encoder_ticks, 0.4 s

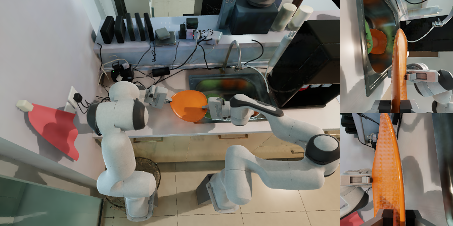R joints -103 66 80 -153 20 151 18, 433 -196 110, 25 93 -27, -8 -26 -96, 10. L joints -8 22 4 -122 -77 96 100, 499 16 132, -20 -95 -24, -6 -23 97, 8. Camera -143 48 1095, 50 -2 -87, -9 -100 -2
875,2794,2953,309,2271,3771,2255,10,1956,2304,2089,661,1170,3143,3184,8

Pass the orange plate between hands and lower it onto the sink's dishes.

886,2791,2949,318,2269,3773,2254,0,1956,2302,2089,659,1171,3143,3182,0
